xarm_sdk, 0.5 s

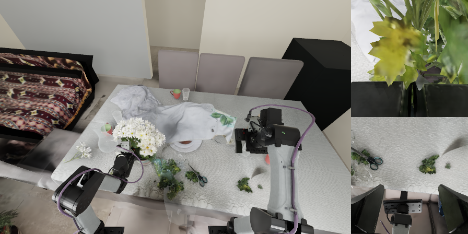R 281 -362 312, 47 -2 -88, -4 -100 0, 87. L 420 183 115, 99 -14 -3, -13 -97 22, 0. Camera -55 -34 893, 68 -1 -73, -1 -100 1
right.set_servo_cartesian([281.3, -362.2, 311.8, 180.0, -28.1, -2.1])
right.set_gripper_position(850)
left.set_servo_cartesian([419.7, 182.8, 115.2, 98.5, -77.2, 73.7])
left.set_gripper_position(0)

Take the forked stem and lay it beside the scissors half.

right.set_servo_cartesian([281.3, -362.2, 311.8, 180.0, -28.1, -2.2])
left.set_servo_cartesian([424.2, 189.1, 164.4, 79.0, -73.7, 93.6])
